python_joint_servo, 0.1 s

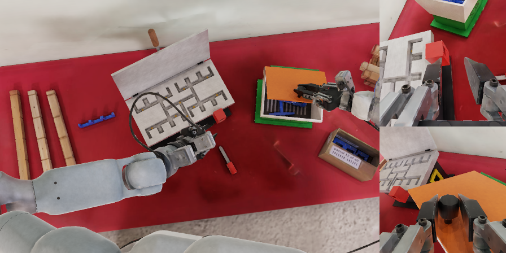R joints -20 38 -40 63 63 -8 -55, 520 -182 233, 25 85 -47, 77 -46 -43, 24. L joints 43 -34 43 -117 -30 27 -18, 367 42 213, 57 -48 -67, -79 -54 -28, 26. Camera 122 68 1431, 20 3 -98, 16 -99 0
right.servo_j([-0.355, 0.671, -0.696, 1.091, 1.107, -0.135, -0.956])
right.gripper.move(0.024)
left.servo_j([0.754, -0.598, 0.758, -2.050, -0.524, 0.467, -0.306])
left.gripper.move(0.026)

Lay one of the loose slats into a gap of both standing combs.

right.servo_j([-0.472, 0.649, -0.688, 1.128, 1.060, 0.129, -0.878])
right.gripper.move(0.000)
left.servo_j([0.919, -0.468, 0.714, -2.146, -0.643, 0.368, -0.505])
left.gripper.move(0.027)
